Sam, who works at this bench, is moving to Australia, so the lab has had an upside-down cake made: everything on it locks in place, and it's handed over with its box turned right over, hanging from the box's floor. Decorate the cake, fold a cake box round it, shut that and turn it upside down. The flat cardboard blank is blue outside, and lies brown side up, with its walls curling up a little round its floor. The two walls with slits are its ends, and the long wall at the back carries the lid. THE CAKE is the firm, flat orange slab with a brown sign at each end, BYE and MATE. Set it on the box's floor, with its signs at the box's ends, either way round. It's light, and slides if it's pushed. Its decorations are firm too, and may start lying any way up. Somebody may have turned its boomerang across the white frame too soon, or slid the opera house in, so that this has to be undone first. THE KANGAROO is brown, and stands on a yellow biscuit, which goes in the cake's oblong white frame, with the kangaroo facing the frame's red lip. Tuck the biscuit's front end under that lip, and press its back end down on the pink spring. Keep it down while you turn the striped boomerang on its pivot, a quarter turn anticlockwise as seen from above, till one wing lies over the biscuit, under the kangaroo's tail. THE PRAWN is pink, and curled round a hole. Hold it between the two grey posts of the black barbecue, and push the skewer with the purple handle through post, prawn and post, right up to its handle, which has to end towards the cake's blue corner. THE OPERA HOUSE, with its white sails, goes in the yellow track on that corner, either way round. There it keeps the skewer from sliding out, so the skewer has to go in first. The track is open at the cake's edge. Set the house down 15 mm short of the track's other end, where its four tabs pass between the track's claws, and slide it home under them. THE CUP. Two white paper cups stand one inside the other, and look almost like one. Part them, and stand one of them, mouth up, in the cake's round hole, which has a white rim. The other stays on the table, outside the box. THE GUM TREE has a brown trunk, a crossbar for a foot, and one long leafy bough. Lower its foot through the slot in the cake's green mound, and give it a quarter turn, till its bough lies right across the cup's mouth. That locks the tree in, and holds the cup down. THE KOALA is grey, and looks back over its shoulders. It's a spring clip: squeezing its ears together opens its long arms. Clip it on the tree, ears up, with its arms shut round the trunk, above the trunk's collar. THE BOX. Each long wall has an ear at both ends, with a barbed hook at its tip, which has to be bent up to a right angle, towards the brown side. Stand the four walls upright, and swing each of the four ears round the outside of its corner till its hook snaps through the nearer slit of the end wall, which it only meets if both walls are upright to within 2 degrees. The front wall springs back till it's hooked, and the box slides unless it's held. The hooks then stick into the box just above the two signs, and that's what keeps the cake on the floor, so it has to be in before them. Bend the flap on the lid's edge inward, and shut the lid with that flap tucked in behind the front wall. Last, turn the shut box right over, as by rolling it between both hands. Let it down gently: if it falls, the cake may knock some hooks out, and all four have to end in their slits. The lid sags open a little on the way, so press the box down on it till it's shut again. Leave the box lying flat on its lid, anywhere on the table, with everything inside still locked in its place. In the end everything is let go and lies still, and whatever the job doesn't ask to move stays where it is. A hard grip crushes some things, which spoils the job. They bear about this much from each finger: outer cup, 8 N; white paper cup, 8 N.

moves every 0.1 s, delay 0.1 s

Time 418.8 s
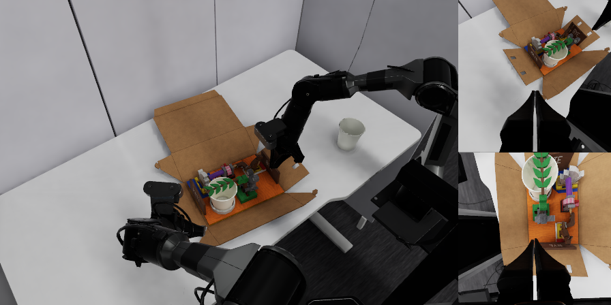C550 R531690403471592475460513591000 L473685356515581556599491486000

R533510494495505503500 L505536478488506491500
R535510494495505503500 L506536478488506490500
R533510495495505502500 L506534478488505490500
R533510494495505502500 L507523484492504493500
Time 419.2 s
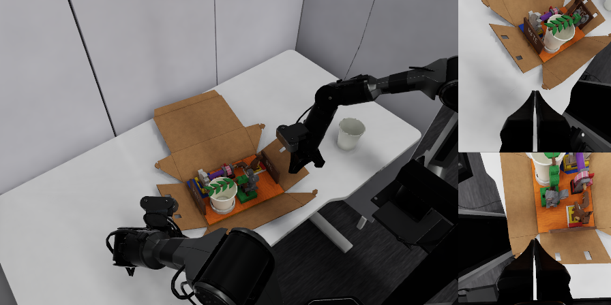C550 R544693401469591471465517592000 L472696351524586546597481484000

R533510495495505502500 L507512490495503496500
R532510495496505502500 L507505494498503498500
R521507496497503502500 L507503495498502498500
R516505497498503502500 L507503495498502498500
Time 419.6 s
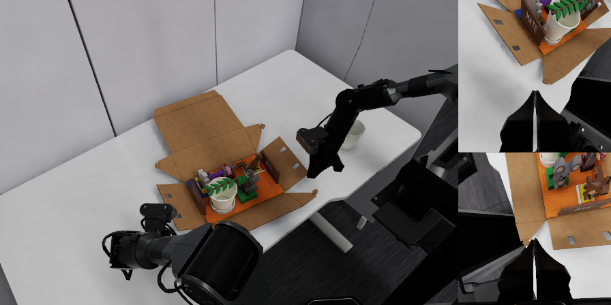C550 R556696399467589468470522593000 L472699349528587542596477484000

R514505497498503502500 L507503495498502498500
R515505497498503502500 L506503495
R513505498498502502500 L505502497
R510504498 L503501498
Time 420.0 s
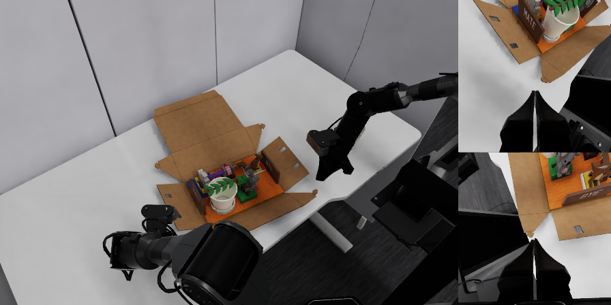C550 R561697398465588468473523593000 L473700348529587540596476483000

R508503498499501501500
R507503498499502501500
R507503499
R507504499498502501500
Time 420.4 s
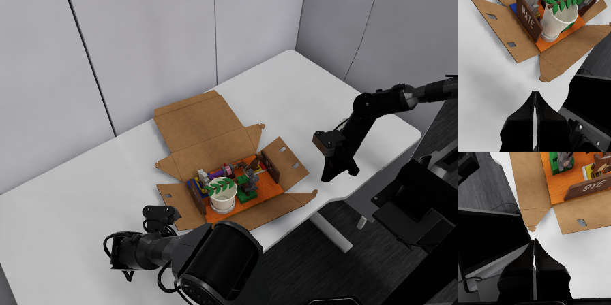C550 R565698398464587467474524593000 L474700348530587540595475482000

R505503499
R502502499
hold
hold
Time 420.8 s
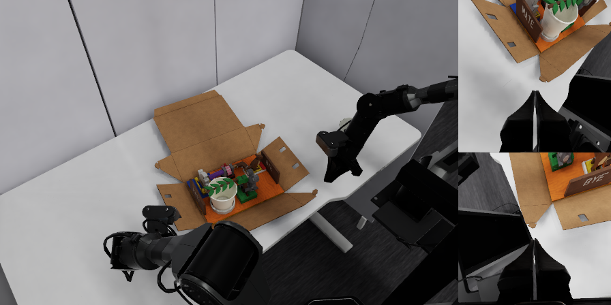C550 R566699398463587467475525594000 L474700348530587540595475482000

hold
hold
hold
hold
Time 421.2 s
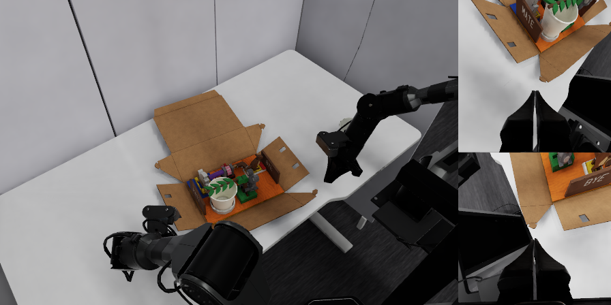C550 R566699398462587467475525594000 L474700348530587540595475482000

hold
hold
R497508497 L502507504
R493515494 L506514508
R491521492 L507520511
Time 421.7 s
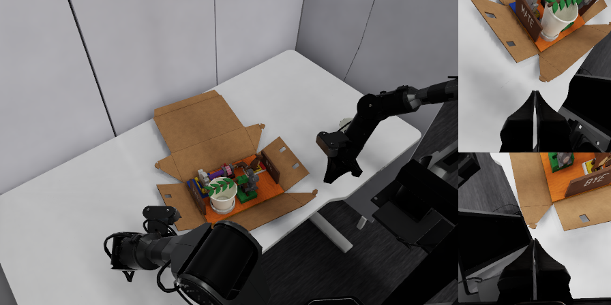C550 R566700398462586467475525594000 L475701347531587539595474482000

R489523491 L507522514
R489515492 L506513514
R489507494 L506505513
R490500495 L506497513
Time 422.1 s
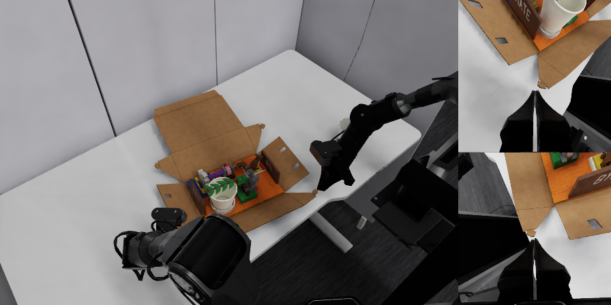C550 R562705396461586468476524594000 L478707350531587538595474482000

R489496497 L505494512502499501500
R487494498 L506493512
R488495498 L506493512
R489497496 L508495512
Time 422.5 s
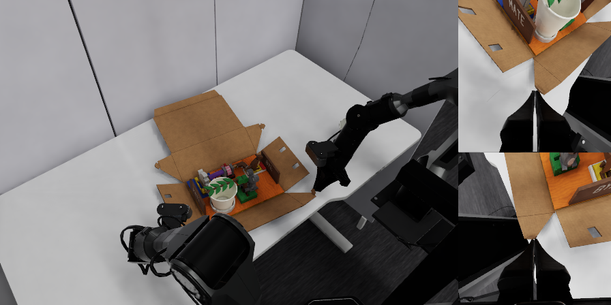C550 R559704395461586468476524594000 L480706353532587538595474480000

R490500494500498499500 L509496511
R493501495 L506497509
R496501497 L502498506
R497501499 L500498505
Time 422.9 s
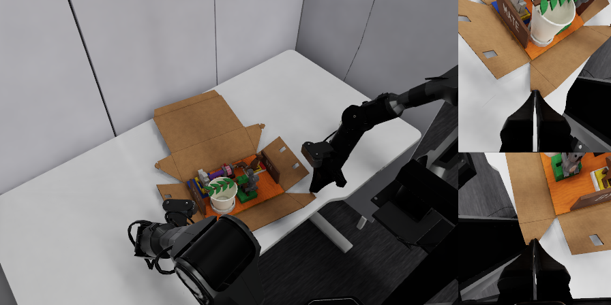C550 R557704393461586467475525594000 L483705355531587538595475480000

R498501499 L499498504
R503493504 L495490500
R508485508 L490482495
R513479510 L487476491
